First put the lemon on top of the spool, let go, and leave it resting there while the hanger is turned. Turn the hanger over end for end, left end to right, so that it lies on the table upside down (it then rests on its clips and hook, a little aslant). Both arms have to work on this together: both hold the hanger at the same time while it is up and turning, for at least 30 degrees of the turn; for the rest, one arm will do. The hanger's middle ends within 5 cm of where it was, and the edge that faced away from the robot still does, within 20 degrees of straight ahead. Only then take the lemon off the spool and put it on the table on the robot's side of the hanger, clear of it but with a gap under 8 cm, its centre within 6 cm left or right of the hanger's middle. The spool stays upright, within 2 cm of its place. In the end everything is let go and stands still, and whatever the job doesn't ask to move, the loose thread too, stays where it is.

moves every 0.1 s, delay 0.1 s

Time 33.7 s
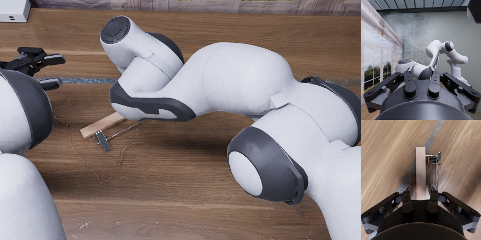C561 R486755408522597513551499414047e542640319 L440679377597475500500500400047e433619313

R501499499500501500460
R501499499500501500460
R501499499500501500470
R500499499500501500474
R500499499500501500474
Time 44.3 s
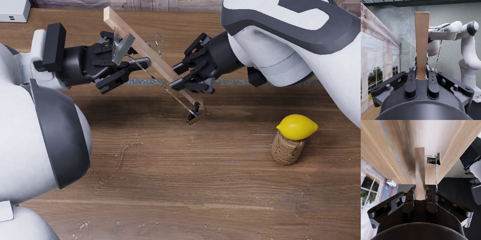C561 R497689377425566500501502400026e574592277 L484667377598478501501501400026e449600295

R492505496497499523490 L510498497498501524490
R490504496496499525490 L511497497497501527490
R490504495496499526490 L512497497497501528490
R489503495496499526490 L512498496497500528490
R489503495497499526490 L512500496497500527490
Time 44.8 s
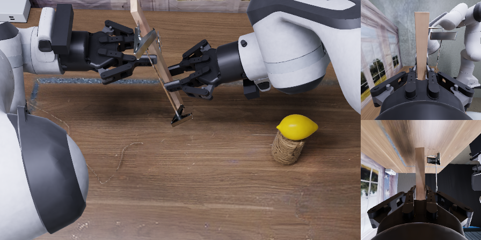C561 R493690378409542501500502400026e577595284 L487666378600507501501501400026e450594282

R489503495497499526490 L512501496497500527490
R489503495497499526490 L513502497497501527490
R490502496497499524490 L512503497497501525490
R491501497498499522490 L511503498498501523490
R493500497498498517490 L508502498498500518490
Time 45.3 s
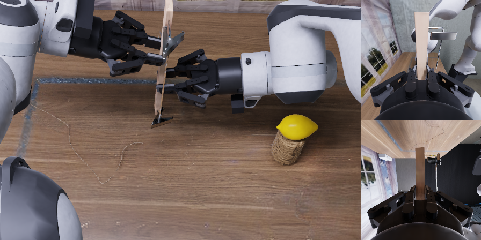C561 R489690377401511500500501400026e583600296 L491665377593538501500501400026e451590269

R494500498499498512490 L506502498498500514490
R496500498499498507521 L503501498498500509490
R497499498499499504521 L502500498498501505490
R498499497499499502521 L501500497498501504490
R498499497499499502513 L501499497498501503490
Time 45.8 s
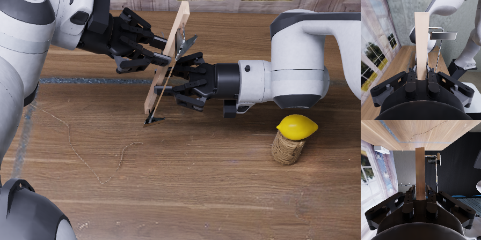C561 R487691377400499500500501400039e586604302 L492666377588548501501502400026e451590265

R498499496 L500499497498501503490
R499500496 L499499498498500503490
R499501497 L499499498498500503490
R500501498
L498499501
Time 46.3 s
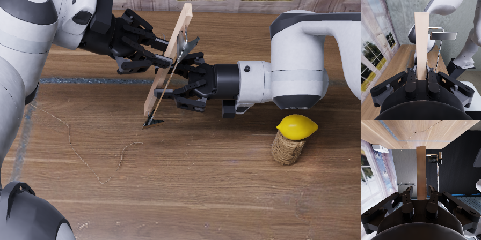C561 R487690377400498499501501400047e586604303 L493666376587550500499500400026e451590265

L498500503
L498501503
L499501502
R509501500 L499501502
R517501500 L500501502
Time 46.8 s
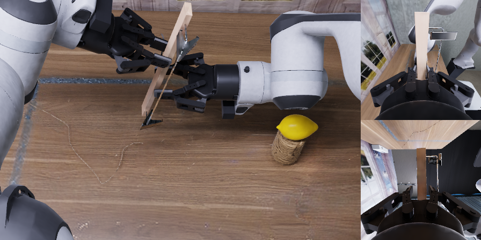C561 R487690377400497499501500400047e586604303 L492665376586551500500500400026e452590264

R531501500 L500504502
R543501498500499497500 L500507502
R552500495501499496500 L500510502
R541499493500499496500 L500510502
R542497490501499488500 L501522503500500504490
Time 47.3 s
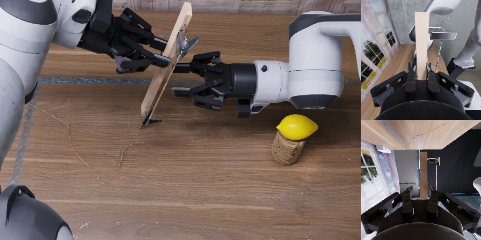C561 R498691379400496500500500400047e588604302 L492666376586551500500500400026e452590264

R542496487501498480500 L501534505500501508490
R533495486500498480500 L502531504500501507490
R535494488500499475500 L503535507499501512490
R536496487500500471500 L502538510499501517490
R540499487500500468513 L502541514499501522490
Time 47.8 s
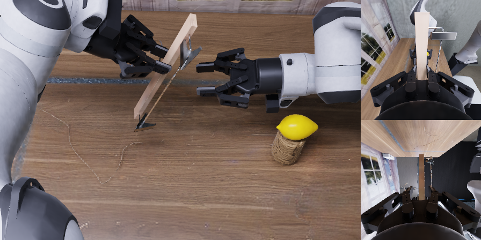C561 R510691378401511499501502400047e588599294 L492675378580560501501500400026e453590267

R544499487500501467513 L503541516498501524490
R546499488501501466525 L502540519498501525490
R547500488501502466513 L501540522498500525490
R547500488501502466524 L499540526496500525490
R547501488501503466513 L497541527495501525490
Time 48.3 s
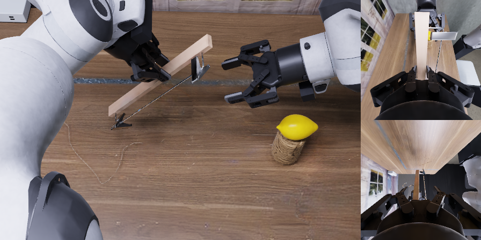C561 R523691376411545497504501400072e582593280 L491688382556583501501500400026e456591271

R547502488501503467513 L496542529493501525490
R548502489502504467500 L496543530491502525490
R548503489502504467500 L496544530490502525490
R549503490503504467500 L496545529489502525490
R548504490503504467500 L496547526488503524490
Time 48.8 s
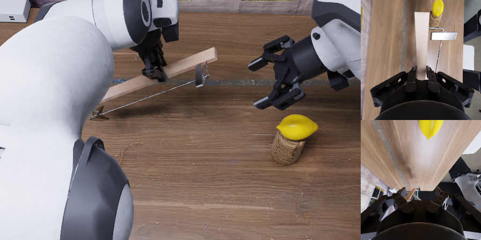C561 R539692373436576496505499400085e577590269 L489702391522597494501493400026e463596285

R547505490503504467500 L496548523488503524490
R546508490504503467500 L496549521487504525490
R546510490504503467500 L495550518487504525490
R543511491504503469500 L495551516488504523490
R539512492504504471500 L494553514488504521490
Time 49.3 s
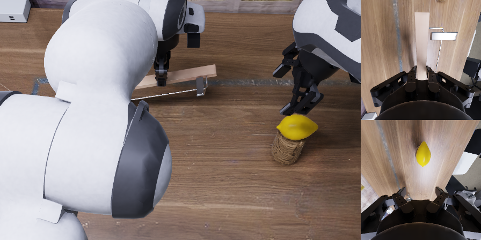C561 R553696370467594496505497400085e573590263 L488718397491598482501482402026e471606301

R534511493505504475500 L493550512489504518490
R532517494505504477500 L493550510492503512490
R531522494505503479500 L493548509494502508490
R530525495505503481500 L493544506496501505490
R525521496504503484500 L493536505497501504490
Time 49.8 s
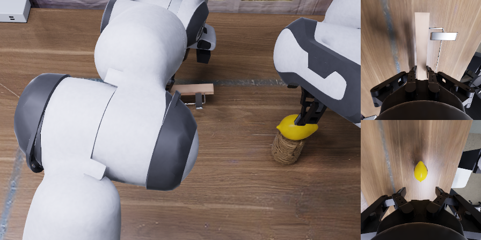C561 R561702368488599496504497400085e571590261 L487734400478594475501474403026e478617312

R519518499504503489500 L495531505498501503490
R514515502504503493500 L496526504
R511513504504502495500 L497523504
R509512505503502495500 L497521503
R508511505503502496500 L497519503
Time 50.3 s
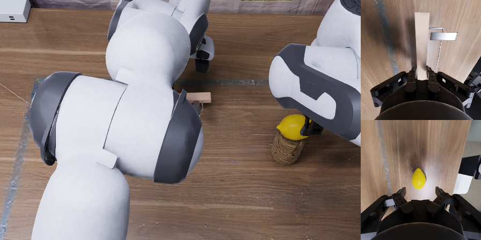C561 R565709366496600497504497400085e571590262 L487744400476593473501473404026e479623316

R507511505503502496500 L497517503
R506508506503502497500 L497517503
R506506506503502497500 L497516503
R506503506503502496500 L497517502
R506502506503502496500 L498515502
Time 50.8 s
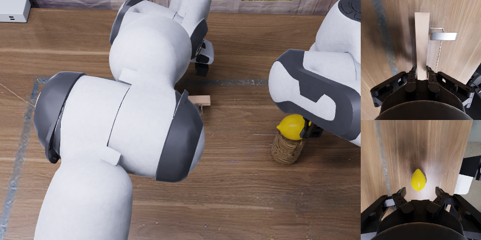C561 R566711366496600497504497400085e571590263 L487748400476593473501473404026e480625317

R506502506503502496500 L498512502
R506502506503503497500 L498509502
R505502504502502497500 L498507502
R504502502 L498507502
R502501501 L498506501
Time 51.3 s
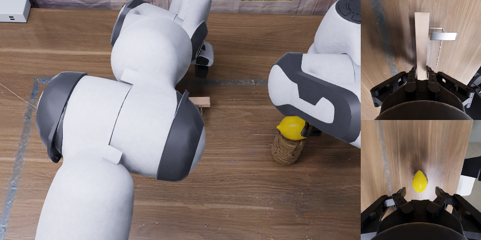C561 R567711367499600499502499400085e571590264 L487749401476593473501473404026e480626318

L498505501
L499503500
hold
hold
L501498499
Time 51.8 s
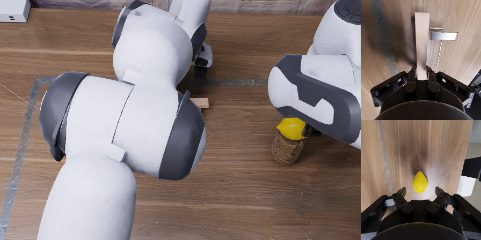C561 R567711367500600500502500400085e571590264 L486751401475593473501473404026e481628319

L501499498
L500499498
L500499498
L500499498
hold
hold
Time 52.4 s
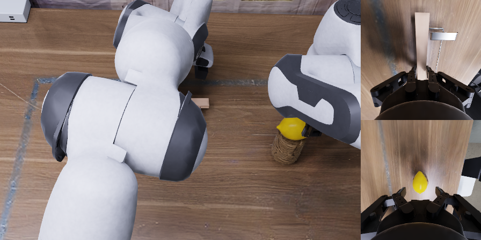C561 R567711367500600500502500400085e571590264 L486751401475593473501473404026e481628319

hold
hold
L500499500500500499521
L500499500500500499521
L500499500500500499521
L501499499500500499515
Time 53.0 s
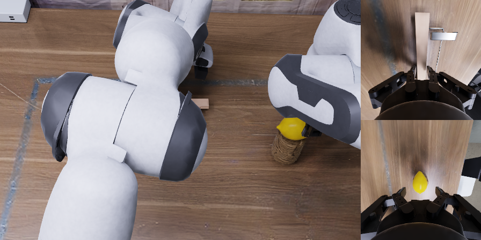C561 R567711367500600500502500400085e571590264 L486751401474593473501472404038e481628319

hold
hold
hold
hold
hold
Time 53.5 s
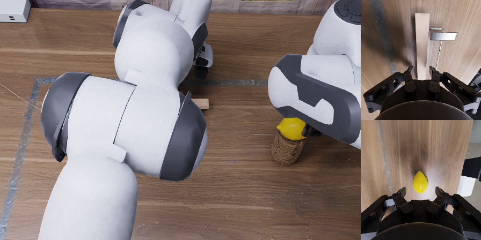C561 R567711367500600500502500400085e571590264 L486751401475593473501472404047e481627319

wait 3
L501495500
L502490502
L502476503
L501463505
L501466505
L492464501
L482465496
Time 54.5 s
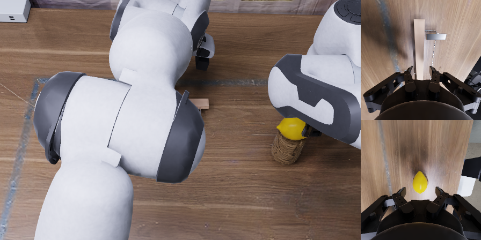C561 R567711367500600500502500400085e571590264 L487742402476593473501472404047e480623316

L473465492501500501500
L475475491
L472475487502500500500
L470474484503501499500
L466471482504501498500
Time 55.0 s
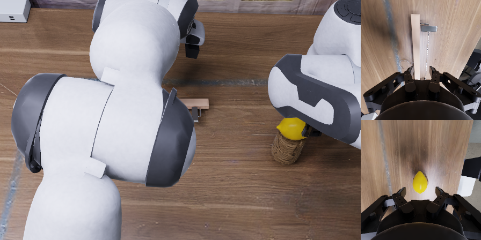C561 R567711367500600500502500400085e571590264 L480730401478594473501473404047e476616311

L472477486505501499500
L470476486506501498500
L468476485506501498500
L465475483507501498500
L471481487506501499500
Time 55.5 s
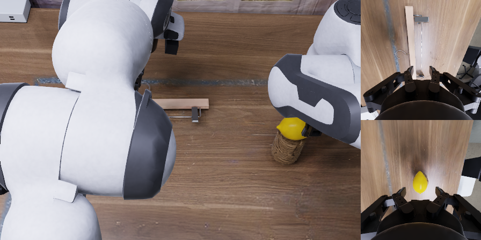C561 R567711367500600500502500400085e571590264 L470720396482596476501476403047e470607303

R500504501 L469479486506501499500
R500507502 L468478485506501499500
R500510503 L464475484507501498500
R499509504 L470481487506501499500
R499516505 L469479486506501499500
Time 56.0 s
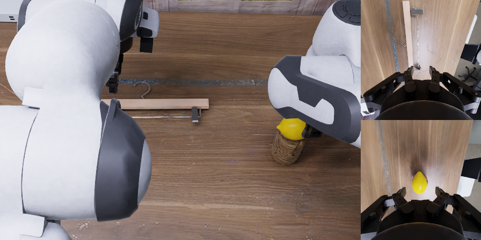C561 R567712367500600498502498400085e572590265 L459711391487597481501481402047e464600294

R499522505 L468479485507501499500
R500528505 L465477484507501498500
R499525503 L471482487506501499500
R500525501 L469480486506500499500
R501523501 L468479485507500499500
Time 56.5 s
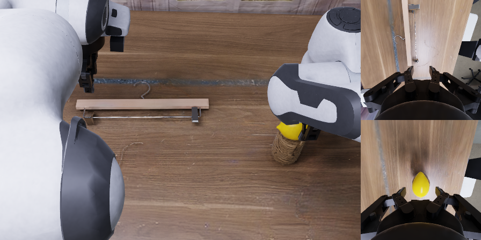C561 R567719368500600498503498400085e576591271 L448703386492599486500486401047e458595284

R502523500 L465477484507500498500
R502518500 L471482487506500499500
R503514499 L470480486506500499500
R503511498 L469479486506500498500
R504509498503501500500 L466478485507500498500
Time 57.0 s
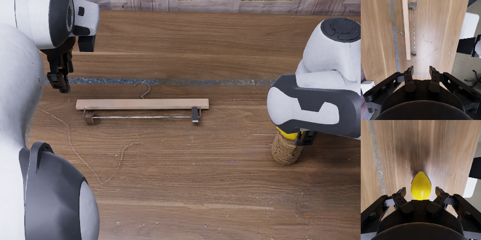C561 R566726368500600497503497400085e579592276 L437694382496600491501492400047e454591274

R504507498503501500500 L472483487506500498500
R505505498 L474484487505500499500
R505504499 L479486489504500499500
R505503499 L481487490503500499500
R505502499 L482489491
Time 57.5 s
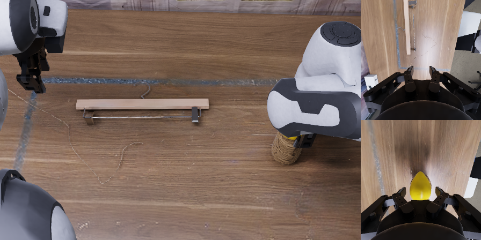C561 R566727368499600498503498400085e579592277 L427687377500600497501497400047e450590266

R504502499 L484491492
R504502499 L486492492502500500500
R503501499 L491495494
L492496495
L492496495
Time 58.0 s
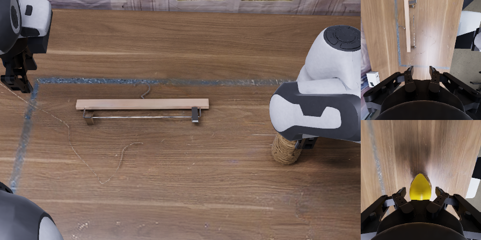C561 R568728368499600500502500400085e580592277 L423684376501600499501499400047e449590263

R499498499 L490495495
R499498499 L489495494
R499498499 L489495494
R500498500 L491496495
R501498500 L493497496
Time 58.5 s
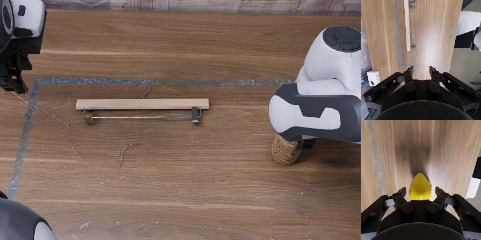C561 R567728368499600500502500400085e580592277 L421683375502600500501500400047e449589261

R502498500 L495498497
R502498500 L496499498
R501498500 L496499498
R501498500 L496500498
R501498500 L497500499
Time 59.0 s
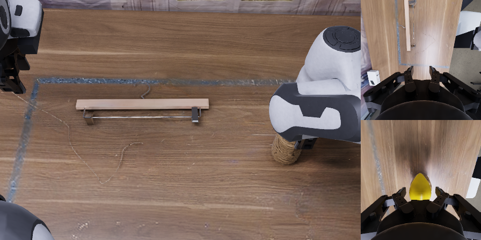C561 R567728368499600500502500400085e580592277 L420682374502600500501500400047e449589261

L498500499
hold
hold
hold
hold
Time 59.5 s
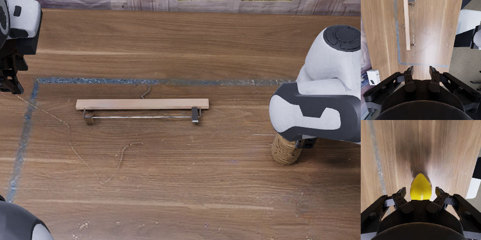C561 R567728368500600500502500400085e579592277 L419682374501600500500500400047e449589261

hold
R500500498499500500460
R500500498499500500460
R500500498499500500460
R500500499500500500460
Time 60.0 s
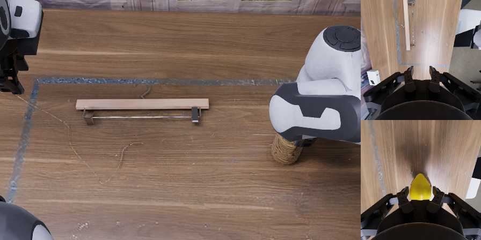C561 R568728368500600500502500400062e579592277 L419682374500600499500499400047e449589261

R499500500500500500460
R499500500500500500460
R499500500500500500460
R499500500500500500460
hold
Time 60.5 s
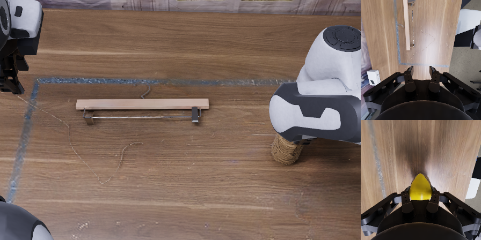C561 R568728368500600500502500400052e579592277 L419682374500600499500499400047e449589261

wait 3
R499495500
R499490500
R490481500
R479472500
R465472501
